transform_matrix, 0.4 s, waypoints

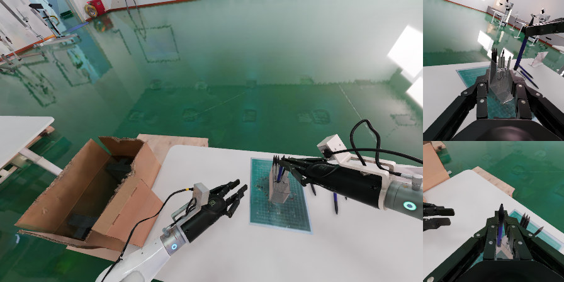R 541 -76 240, 51 71 -49, 78 -62 -9, 9. L 465 50 172, 80 -59 -12, -54 -78 32, 31. Camera 215 21 707, 61 26 -75, 25 -96 -12
right matrix: 0.364 0.779 0.510 0.541 0.334 -0.620 0.710 -0.076 0.869 -0.088 -0.486 0.240; gripper: 0.009
left matrix: 0.277 -0.536 0.797 0.465 0.190 -0.783 -0.592 0.050 0.942 0.316 -0.115 0.172; gripper: 0.031

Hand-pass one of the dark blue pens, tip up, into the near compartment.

right matrix: 0.364 0.780 0.509 0.533 0.333 -0.620 0.710 -0.080 0.870 -0.089 -0.486 0.182; gripper: 0.000
left matrix: 0.278 -0.536 0.797 0.465 0.190 -0.783 -0.593 0.051 0.942 0.316 -0.116 0.172; gripper: 0.032
